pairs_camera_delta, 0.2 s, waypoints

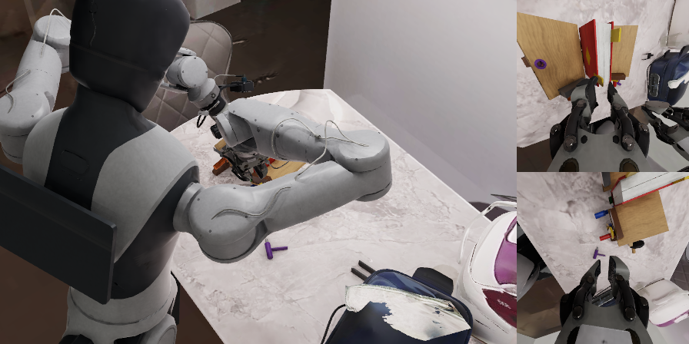R -13 2 1619, 8 45 89, 87 -46 15, 14. L -40 -93 1729, 58 64 51, 57 13 -81, 15. Camera 1398, 0 -69 -72

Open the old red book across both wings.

R: position x=+22 y=-22 z=-10 rotation rx=+0.9 ry=+1.6 rz=+6.3 grip=-1 | L: position x=+0 y=+0 z=+0 grip=-1
